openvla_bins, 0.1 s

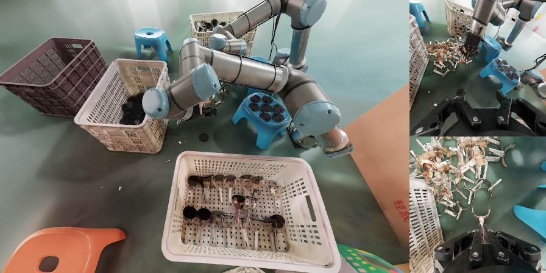R 26 -240 903, -11 64 76, 98 19 -1, 8. L 1 -99 653, 41 -5 91, 91 4 -41, 78. Camera 837, 0 -52 -85

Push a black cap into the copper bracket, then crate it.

127 122 115 102 126 131 1 126 135 151 140 129 149 228
